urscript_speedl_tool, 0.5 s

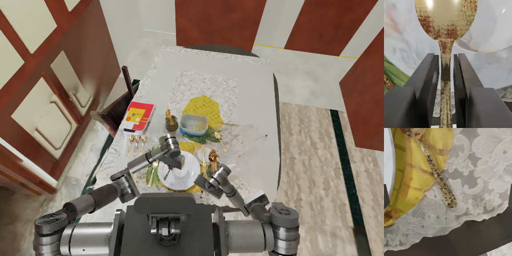R 116 1221 407, -1 97 25, 84 14 -52, 79. L -88 1214 524, -3 100 -7, 91 0 -40, 9. Camera 1316, 2 83 55, 100 -3 0

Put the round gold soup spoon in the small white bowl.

speedl(in_tool([0.000, 0.000, 0.000, 0.00, 0.00, 0.00]), a=5) # right
rq_move(0) # right
speedl(in_tool([0.022, 0.066, 0.021, 0.01, -0.03, 0.00]), a=5) # left
rq_move(255) # left
